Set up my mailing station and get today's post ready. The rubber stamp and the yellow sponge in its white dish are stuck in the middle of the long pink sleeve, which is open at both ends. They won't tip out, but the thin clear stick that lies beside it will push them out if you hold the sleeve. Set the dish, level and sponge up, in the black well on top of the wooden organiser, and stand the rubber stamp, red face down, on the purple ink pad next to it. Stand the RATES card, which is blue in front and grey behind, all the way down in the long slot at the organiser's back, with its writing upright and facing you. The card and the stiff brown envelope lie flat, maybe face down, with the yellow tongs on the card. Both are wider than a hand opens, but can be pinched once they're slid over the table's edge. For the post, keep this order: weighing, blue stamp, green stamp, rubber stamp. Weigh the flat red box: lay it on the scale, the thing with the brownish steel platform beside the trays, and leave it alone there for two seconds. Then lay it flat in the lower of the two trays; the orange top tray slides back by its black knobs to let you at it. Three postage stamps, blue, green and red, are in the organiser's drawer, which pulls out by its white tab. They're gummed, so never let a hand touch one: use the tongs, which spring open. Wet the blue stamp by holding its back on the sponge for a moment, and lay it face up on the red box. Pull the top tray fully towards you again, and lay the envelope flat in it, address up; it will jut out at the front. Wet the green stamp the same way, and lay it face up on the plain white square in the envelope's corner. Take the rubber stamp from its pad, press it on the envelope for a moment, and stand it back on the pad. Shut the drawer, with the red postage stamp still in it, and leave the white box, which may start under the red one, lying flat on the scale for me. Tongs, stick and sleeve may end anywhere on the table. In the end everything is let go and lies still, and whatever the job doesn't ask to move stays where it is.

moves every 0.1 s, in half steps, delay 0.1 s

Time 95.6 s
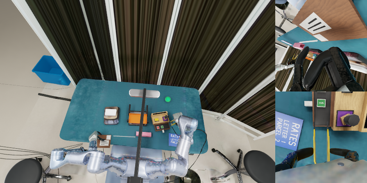C557 R590805369492600499482500598033e581701327 L426823335575557532441538571063e385727282

L494482462483464455495
L494488462481464455495
L488492467482466457495
L488492469483466455500
L488492469483464455500
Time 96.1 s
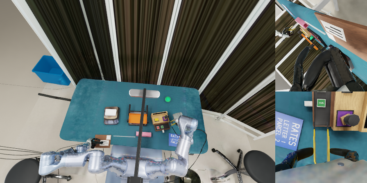C557 R590805369492600499482500598033e581701327 L424820325580531551445572542058e383709275

L490494465483464455500
L490496467483466455494
L490494468483466455493
L492492470483466455495
L492494468483466453500
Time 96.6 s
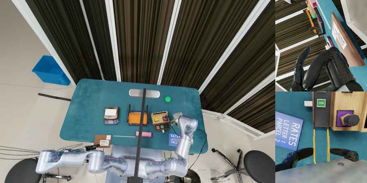C557 R590805369492600499482500598033e581701327 L420819317567510574470594514049e384705277

L496506470488470459500e494548496
L501516474490476465500e495558486
L503538482493486476500
L503554488495492486500
L506566496498496492500
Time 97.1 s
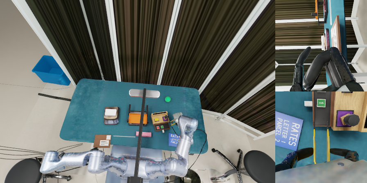C557 R590805369492600499482500598033e581701327 L418825311550501586497600500047e383718278

L506576500
L506546502
L508512500
hold
hold
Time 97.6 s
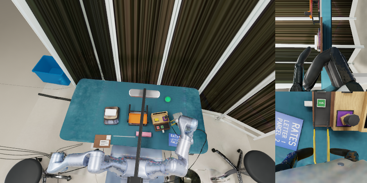C557 R590805369492600499482500598033e581701327 L419836310549501587500600499047e385731278

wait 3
L513500517
L522500535500502500500
L522498539
L514498533
L512498527
L507498526
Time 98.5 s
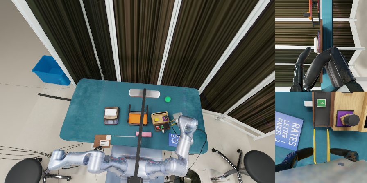C557 R590805369492600499482500598033e581701327 L424836317550501586500600499047e385730282

L503498516
L500498508
L498500504500500502460
L496500504502500502460
L496498504502500500490
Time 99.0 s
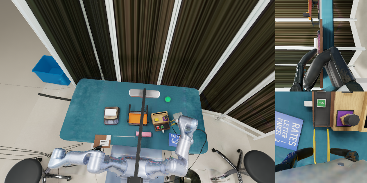C557 R590805369492600499482500598033e581701327 L425836319551501586500600499010e385730284

L498498502
hold
hold
hold
hold
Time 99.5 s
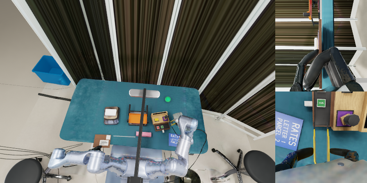C557 R590805369492600499482500598033e581701327 L425836319551500586500600500005e385729284

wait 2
L498478502
L498456502
L494430502
L494414500
L506414508
L519424515
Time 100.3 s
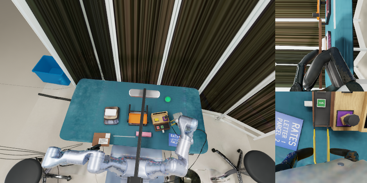C557 R590805369492600499482500598033e581701327 L426818320551500586500600500005e384714284

L550442531
L568458542
L595470555500502502500
L604482562
L614482564
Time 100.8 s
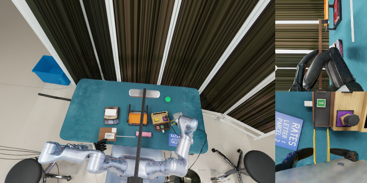C557 R590805369492600499481500598033e581701327 L443808330551500586500600500005e385705289

L616486562500502500500
L616484562
L616484562
L620484561500504500500e542546598
L622484561e560536613
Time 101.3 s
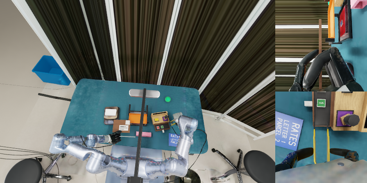C557 R590805369492600499482500598033e581701327 L473804346550501586500600499005e389715303

L622482561504508502500
L620484561
L601498550
L584514539
L543546522
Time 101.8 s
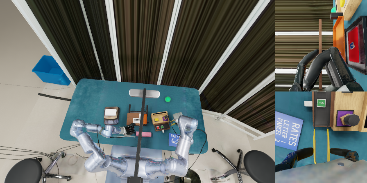C557 R590805369492600499482500598033e581701327 L501802361553500585500600500005e407723327

L518566507
L500550498
L500516496
hold
hold
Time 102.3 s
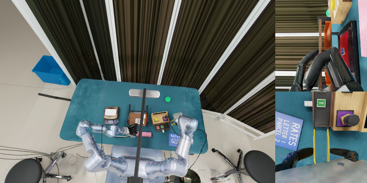C557 R590805369492600499482500598033e581701327 L505811363553500585499600500005e413731329

hold
L500512500498500500500
L502526502494500498500
L502528500
L502522498
L502512498500500500524
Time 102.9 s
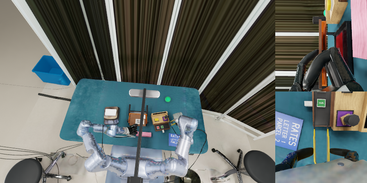C557 R590805369492600499482500598033e581701327 L506815364553502585500600497005e414733329

L498506500500500500524
L498502500500500500512
L498502500500498502505
hold
hold
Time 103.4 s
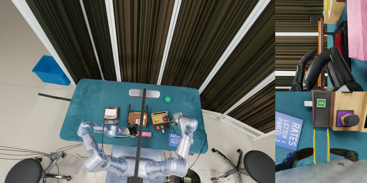C557 R590805369492600499482500598033e581701327 L506817363553502585500600498017e414734329

hold
hold
hold
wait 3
R490488499502502498500 L487500481
R478474495 L476500461
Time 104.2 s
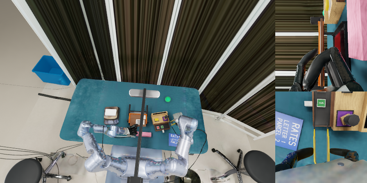C557 R590805369492600499482500598033e580701327 L505816363553502585500600498017e413734328

R446500493504502496500 L470492460
R425534490504502492500 L472480468
R425558484500500496500 L479452485502502502500
R447556491502502498500 L484430501504504504500
R476534495 L471442512513510515500
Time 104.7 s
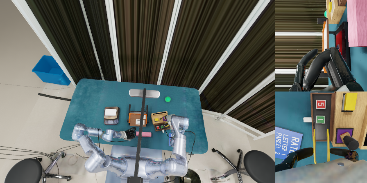C557 R576810366497600501483499598033e571708331 L500810354554502584499600498017e406731323

R492512496 L452466509519516525500
L436484510524520533500
L432492510526522537500
L431492512528522536500
L432492510528524536500
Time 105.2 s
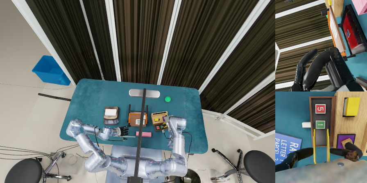C557 R574813366497600501483498599033e569713332 L485802356568502573474594522017e404714325

L431494514526524537500
L431496520526522537500
L429500526528522534500
L429502526526524535500
L423504526526522537500
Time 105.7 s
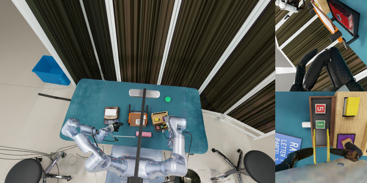C557 R574813366497600501484498599033e569713332 L470801360580509559456576548017e402707322

L423502526528522536500
L423502518528522534500
L423500514526522535500
L424496506526522537500
L424492504528522536500
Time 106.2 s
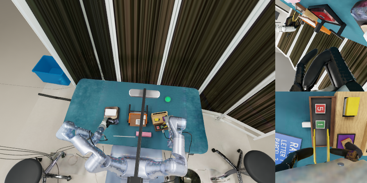C557 R574813366497600501484498599033e569713332 L452801365587523544450545574017e397706317

L430488496526522535500
L431484492526522535500
L437476490526522535500
L443472487526522537500
L442476495528522536500
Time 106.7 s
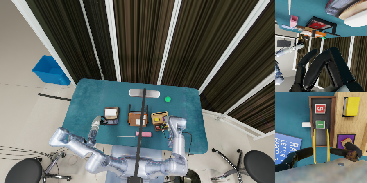C557 R574813366497600501484498599033e569713332 L435797364585541534459510591017e391707307

L438484499526524535500
L430490504526524537500
L430492504526524537500
L432492504526522537500
L436494504526522535500
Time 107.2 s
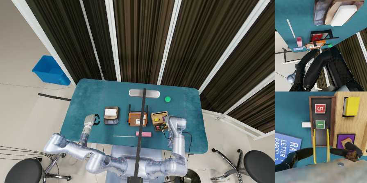C557 R574813366497600501484498599033e569713332 L419793365575559529482476595017e387707299

L436494506526524535500
L436494504524524535500
L462498500513514521500
L490502499504504506500
hold
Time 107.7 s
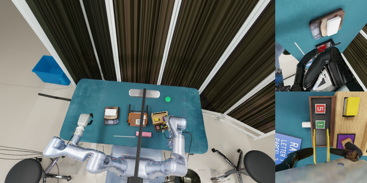C557 R574813366497600501484498599033e569713332 L406791366564571530505457590018e386712296

hold
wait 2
R500506500
R500510498498498498500
R500512498
R500512498
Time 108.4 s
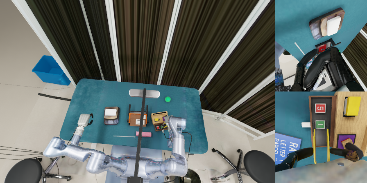C557 R574814366498600501483498599033e569714332 L406791366564571530506457590018e386712296

R500512498
R502514498
R500510498500500500484
R500508498500500500484
R500504498500500500491
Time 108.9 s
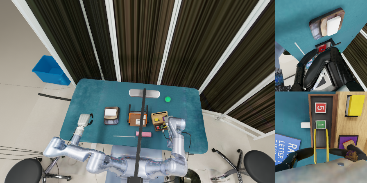C557 R575816366498600501483498598029e569715332 L406791366564571530506457590018e386712296

R500502496498500500491
R498502496498500500491
R498502496
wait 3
R500466498
R500430498
R491418525
R480430537
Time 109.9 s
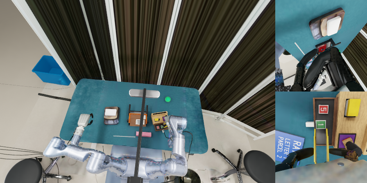C557 R574807366498600499483500599029e567707331 L406791366564571530506457590018e386712296

R453454561
R436472582
R444504567
R468530544504500500490
R489528515
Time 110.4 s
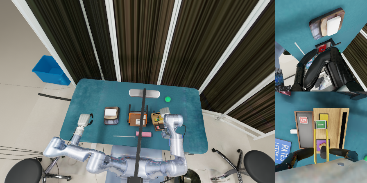C557 R563803380498600501482499598029e559697330 L406791366564571530506457590018e386712296

R496506506e506508502
R502496506e510500499
R502494508
R502494508
R502494508
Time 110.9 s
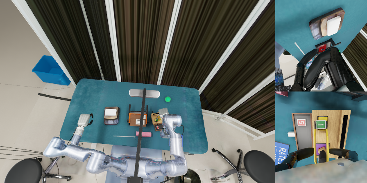C557 R561806380499600500482500598029e558700331 L406791366564571530506457590018e386712296

R502496504
R502498502
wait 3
R500504500
R500508500
R498510500
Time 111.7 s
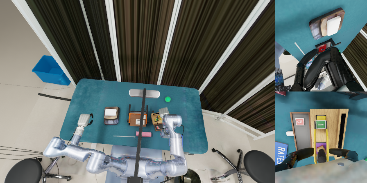C557 R562805381499600501483498598029e558701331 L406791366564571530506457590018e386712296

R496510498500502500490
R496506498
R498504498
R498504498
R498504498
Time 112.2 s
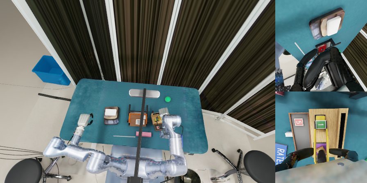C557 R562807381499600502484498599029e555700330 L406791366564571530506457590018e386712296

R498504498
R498504498
R498502498
R498502496
R498502496
R498502498
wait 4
R472476500500504500490
R446450499500510500490
R418434511504516502490
R409436513504520502490
R398442510504520502490
R400444510504520502490
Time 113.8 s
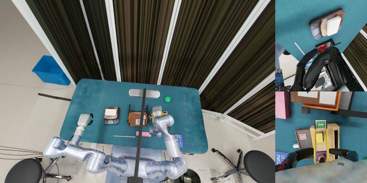C557 R544796381500600501495499600029e542692326 L406791366564571530506457590018e386712296

R422474506502516502490
R444500505502512504490
R478534501502508502490e481540511
R494552504
R508534504
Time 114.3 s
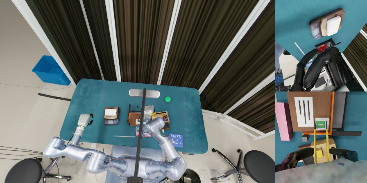C557 R529796381499600501504499600029e529693321 L406791366564571530506457590018e386712296

R506504506
R505490512
R505492510
R506492508
R506492508
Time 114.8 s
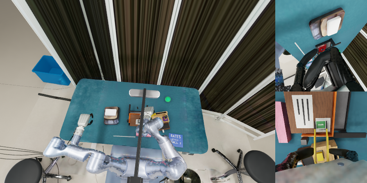C557 R529800381499600501504499600029e529697322 L406791366564571530506457590018e386712296

R504494506
R502496504
R502496502
hold
hold
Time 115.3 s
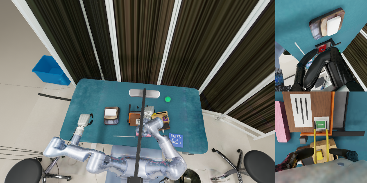C557 R529799382499600502505498600029e529697323 L406791366564571530506457590018e386712296

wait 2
R500506500
R500510500
R500512500
R500512500
R500508500500500498517
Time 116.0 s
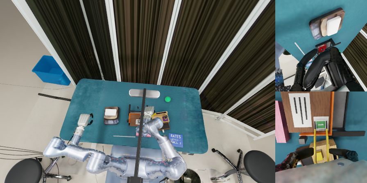C557 R530800382499600502505498600029e529698323 L406791366564571530506457590018e386712296

R498504498500500498517
R498502498500500500506
hold
hold
hold
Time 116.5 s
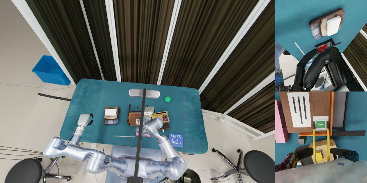C557 R530801382500600502505498600033e528698323 L406791366564571530506457590018e386712296

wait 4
R500490500
R500480500
R498464502500500500495
R498456502500500500495
R518452507502502506500
R540452508503504512500
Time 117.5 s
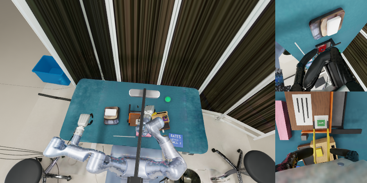C557 R530794382499600502505498600033e532693322 L406791366564571530506457590018e386712296

R587478515503508518500
R615504522505512526500
R635518516503514524500
R631516517503512524500e647512516
R631516519503512526500e654516499
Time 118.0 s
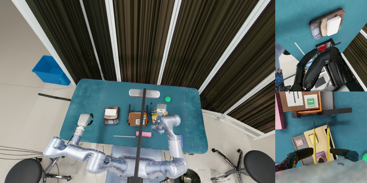C557 R554792386479598507514496599033e555688325 L406791366564571530506457590018e386712296

R631516519506512528500
R631516519505512526500
R635516516503512526500
R625520515503512524500
R619526511503510520500
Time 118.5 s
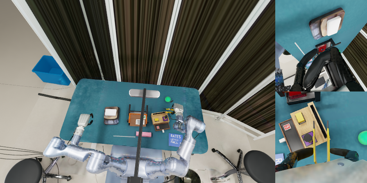C557 R586796391455588515526497596033e589695320 L406791366564571530506457590018e386712296

R593538509501508518500
R576546506501506512500
R542560500500502508500
R528568498
R510576497
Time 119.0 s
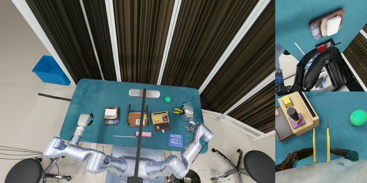C557 R605807394445581521532498595033e603709313 L406791366564571530506457590018e386712296

R502578498
R498580498
R500578500
R500558498
R498542496
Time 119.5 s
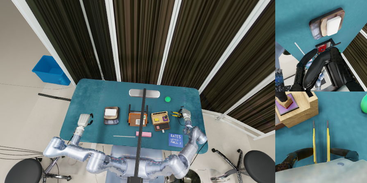C557 R606826394445581520532498595033e603727314 L406791366564571530506457590018e386712296

R500518502500500502524
R500506500498500502524
R504500500500500498512
R502498500500500498505
R502498502
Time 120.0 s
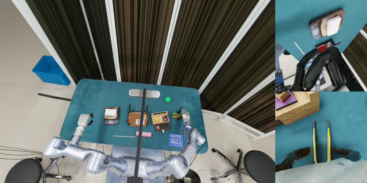C557 R606830393444581520532499595048e602732314 L406791366564571530506457590018e386712296

R504498502
R504498502
hold
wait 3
R496468498
R492434496500496500500
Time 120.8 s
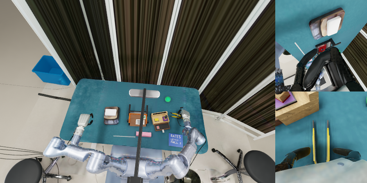C557 R605829393445581519532500595048e602730313 L406791366564571530506457590018e386712296

R472430498502480500500
R451446491502464498500
R435460480500456498500
R435464478500454496500
R433464478500454496496
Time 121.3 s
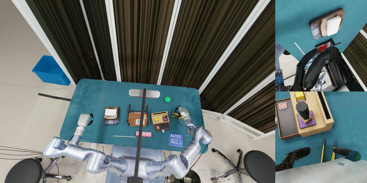C557 R594815390442581505507499600048e605717312 L406791366564571530506457590018e386712296

R431462480500452496500
R431462480502452494500
R431464482502450494500
R439478483500458498500
R451494485502464496500
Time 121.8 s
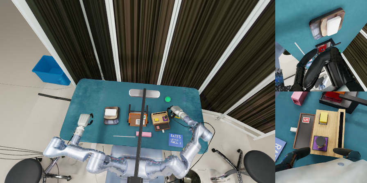C557 R577806385446582481467500594048e603710314 L406791366564571530506457590018e386712296

R471502488500480498500
R486502495500494500500
hold
hold
hold
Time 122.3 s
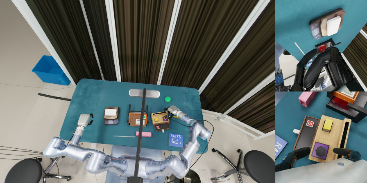C557 R572806384450583476456500590048e601710317 L406791366564571530506457590018e386712296

hold
R498520500
R500540500
R498540498
R498530498
R498516500500498500460
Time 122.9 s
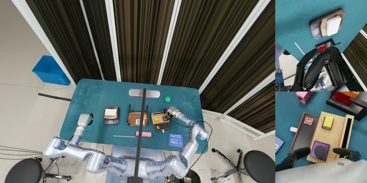C557 R572812384450583476456500590048e600715317 L406791366564571530506457590018e386712296

R498506498498498500460
R498500498500500500481
R498500498500500500483
R500500500500500500483
R502500500500500500483
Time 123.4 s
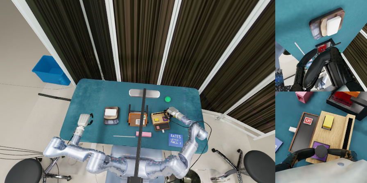C557 R572813384450583475456500590023e600716318 L406791366564571530506457590019e386712296

hold
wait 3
R488472499
R474442499
R434444504
R398464502
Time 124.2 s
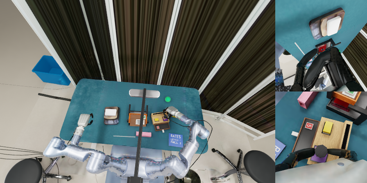C557 R568807383450583475456500590023e599710318 L406791366564571530506457590019e386712296

R378474495
R382472499
R380472497
R378472497e448478529
R376474495e428478534
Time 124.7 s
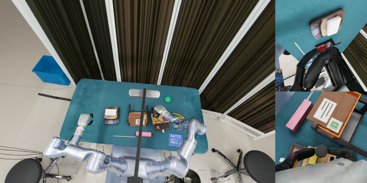C557 R535800382452584476455499589023e588701322 L406791366564571530506457590019e386712296

R375476491
R377476493
R378478495
R397494494
R420512495
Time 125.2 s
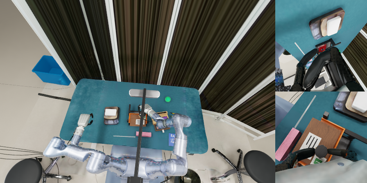C557 R508795381450583475456500590023e569696329 L406791366564571530506457590019e386712296

R458542498
R484560499
R500544496
R500514498
R498498504
